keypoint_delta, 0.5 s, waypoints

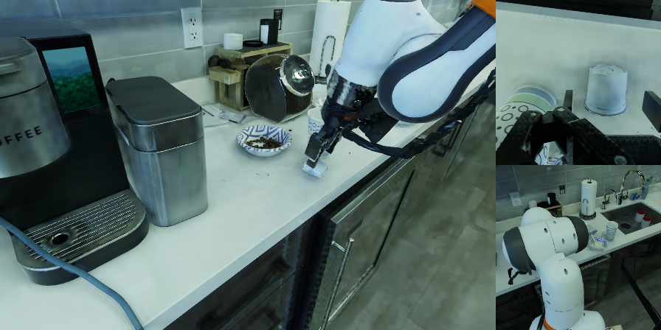R 177 350 577, -11 96 24, -68 10 -73, 72. Camera 404, 1 55 84, 100 -2 0

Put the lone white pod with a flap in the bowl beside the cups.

R499530501469506468527496532
